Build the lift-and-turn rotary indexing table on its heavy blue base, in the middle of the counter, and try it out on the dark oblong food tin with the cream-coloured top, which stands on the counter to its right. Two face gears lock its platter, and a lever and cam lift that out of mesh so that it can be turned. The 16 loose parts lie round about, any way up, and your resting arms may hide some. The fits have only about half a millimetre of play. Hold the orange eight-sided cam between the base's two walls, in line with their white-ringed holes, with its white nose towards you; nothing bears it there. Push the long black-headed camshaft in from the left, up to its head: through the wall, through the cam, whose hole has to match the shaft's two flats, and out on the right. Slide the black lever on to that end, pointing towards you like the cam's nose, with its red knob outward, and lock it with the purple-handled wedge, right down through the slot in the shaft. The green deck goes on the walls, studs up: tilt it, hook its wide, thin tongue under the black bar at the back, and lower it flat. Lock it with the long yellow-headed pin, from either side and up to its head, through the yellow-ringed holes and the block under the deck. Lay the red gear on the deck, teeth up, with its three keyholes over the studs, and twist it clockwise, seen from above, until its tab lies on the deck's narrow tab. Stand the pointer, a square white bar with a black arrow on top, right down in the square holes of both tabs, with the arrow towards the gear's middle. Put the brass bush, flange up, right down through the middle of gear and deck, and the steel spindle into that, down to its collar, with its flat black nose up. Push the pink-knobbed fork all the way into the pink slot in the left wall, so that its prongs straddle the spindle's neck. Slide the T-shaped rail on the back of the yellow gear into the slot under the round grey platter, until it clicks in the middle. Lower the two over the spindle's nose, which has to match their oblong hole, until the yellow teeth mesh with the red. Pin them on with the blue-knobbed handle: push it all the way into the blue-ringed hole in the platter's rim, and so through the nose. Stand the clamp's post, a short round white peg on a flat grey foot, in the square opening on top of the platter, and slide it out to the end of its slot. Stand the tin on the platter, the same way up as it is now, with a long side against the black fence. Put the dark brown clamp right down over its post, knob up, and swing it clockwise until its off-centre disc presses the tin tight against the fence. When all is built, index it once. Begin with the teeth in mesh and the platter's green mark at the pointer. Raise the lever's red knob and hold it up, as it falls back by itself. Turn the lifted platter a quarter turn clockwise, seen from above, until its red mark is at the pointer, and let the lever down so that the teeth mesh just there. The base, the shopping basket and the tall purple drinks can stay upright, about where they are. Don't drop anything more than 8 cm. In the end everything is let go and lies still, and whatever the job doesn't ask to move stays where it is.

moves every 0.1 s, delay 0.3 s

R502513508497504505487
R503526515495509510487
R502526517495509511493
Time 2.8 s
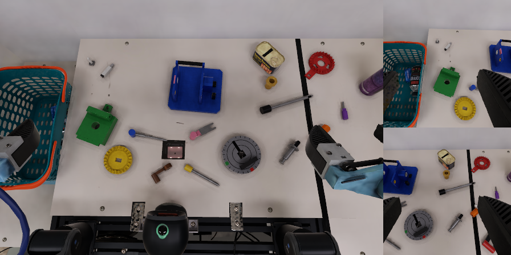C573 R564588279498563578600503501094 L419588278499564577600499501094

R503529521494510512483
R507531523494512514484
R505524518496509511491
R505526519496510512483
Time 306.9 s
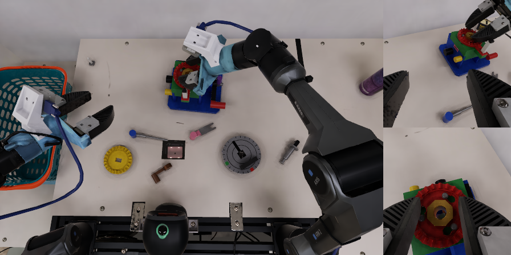C573 R493640338436572526538500593046 L443626305555547568582482446069

hold
hold
hold
hold
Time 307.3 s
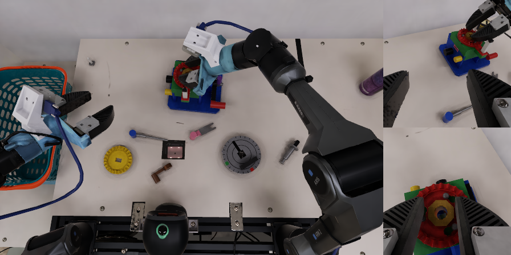C573 R493640338435572526537500593038 L443626305555547568582482446069

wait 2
R511490495499501500500
R521480490
R528480485496505499500
R531485482493508497500
R530499481489512496500
R530509480487514495500
R531513479486517495500
R532513478486518495500
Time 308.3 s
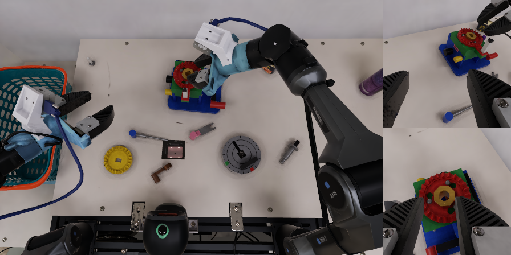C573 R500634334437574525542505590038 L443626305555547568582482446069

R533511478487520495500
R534511478487520495500
R535511479488521495500
R535511479489521495500
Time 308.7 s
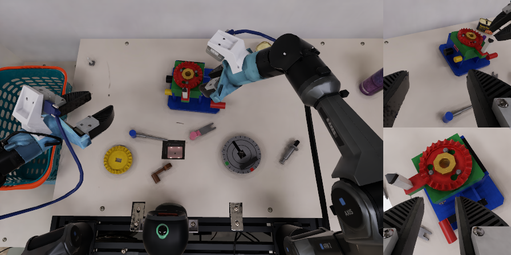C573 R509638327446580524558516580038 L443626305555547568582482446069

R535511478489521495505
R535511479490521494505
R535510479490522494500
R535511479491522494500
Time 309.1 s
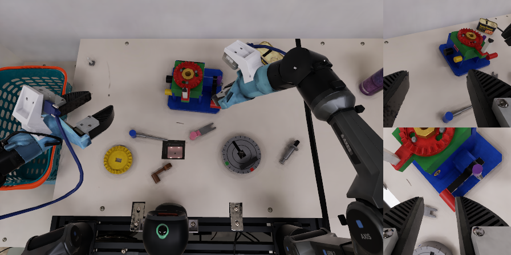C573 R520642320455586523575522562038 L443626305555547568582482446069

R535511478491522494500
R535511478492522495500
R535511478492522494500
R535511478493523494500
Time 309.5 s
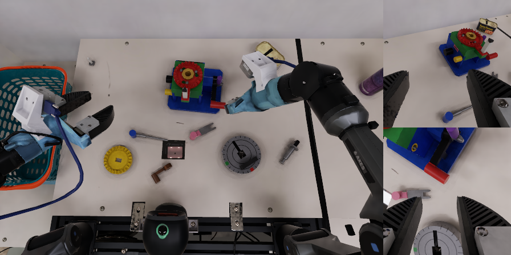C573 R531645314466591523589523539042 L443626305555547568582482446069

R535511478493523494500
R535511478494523494500
R535511479495523494500
R534511479495523494500
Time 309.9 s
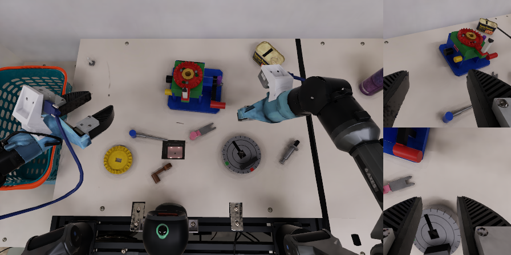C573 R542649306477595521597521514042 L443626305555547568582482446069

R534511479495523494500
R534511480496523494500
R534510480496523493500
R534510480497523493500
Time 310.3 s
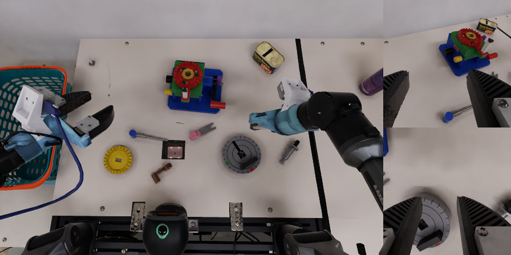C573 R552652299487597518598515488042 L443626305555547568582482446069

R524507486498516495500
R522507487499514495500
R520506488499513495500
R521506488499514495500
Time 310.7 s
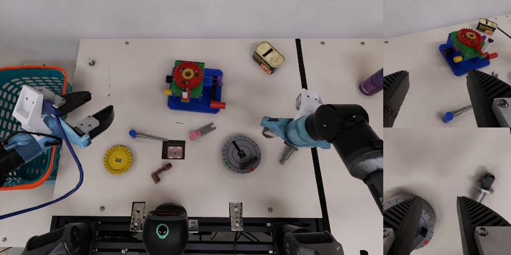C573 R561655292496599515593509465042 L443626305555547568582482446069

R516504493500510496500
R514504494500508497500
R513503494500507497500
R513503494500507497500
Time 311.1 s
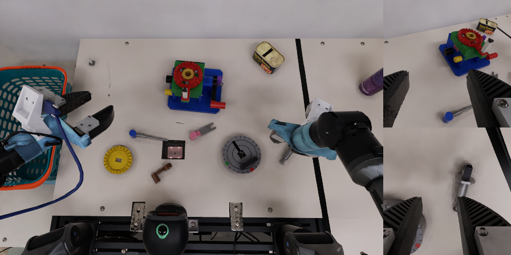C573 R568657287503599512586503449042 L443626305555547568582482446069

R512503494500507497500
R512504494500506497500
R512504494500506497500
R512503494500506497500
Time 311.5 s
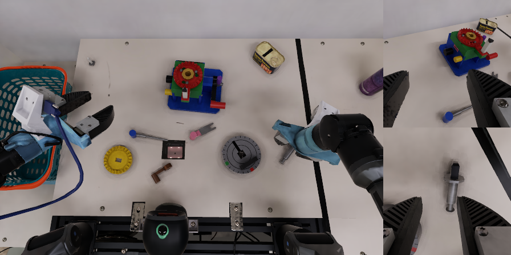C573 R571658285506599511582501443042 L443626305555547568582482446069

R509502496501504497500
R506501498501502498500
R505501499
R504501500
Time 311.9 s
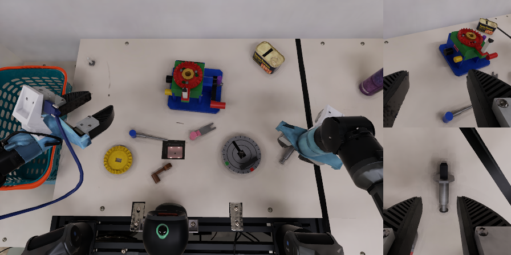C573 R573658283509599509578499437042 L443626305555547568582482446069

R504501500
R504501500
R503500500
R502500501
hold
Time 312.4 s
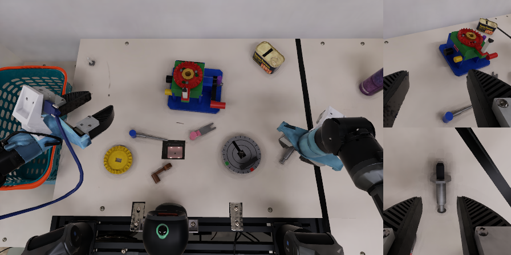C573 R574659283509599509577499436042 L443626305555547568582482446069

hold
hold
hold
hold
